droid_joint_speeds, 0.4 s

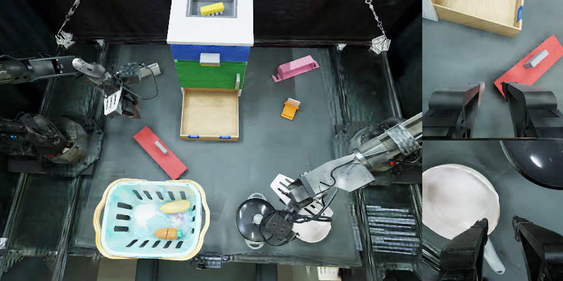R joints 29 1 33 9 57 -25, -169 -220 58, -9 -11 -99, 64 76 -14, 27. L joints 46 -25 60 -43 44 62, 93 243 83, -14 -53 -83, -96 -13 25, 21. Camera -244 3 777, 34 2 -94, 3 -100 -1

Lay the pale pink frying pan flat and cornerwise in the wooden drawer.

[-0.01, 0.07, 0.04, 0.05, -0.13, -0.07, 0.60, 0.00, 0.01, 0.00, 0.00, 0.00, 0.01, 0.67]
